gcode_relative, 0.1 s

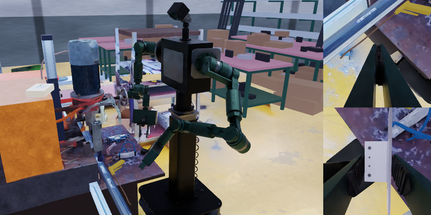R 233 -66 111, 22 28 -93, 79 -61 0, 38. L 404 320 145, 41 -39 -82, -68 -73 1, 0. Base. Camera 866 1461 904, -42 -84 -34, -89 45 0

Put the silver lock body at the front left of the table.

T1 G91 G1 X3.5 Y25.0 Z-2.4 A0.0 B0.2 C-0.7 S0.0
T2 G91 G1 X2.4 Y7.2 Z-1.2 A0.4 B-0.1 C0.4 S0.0
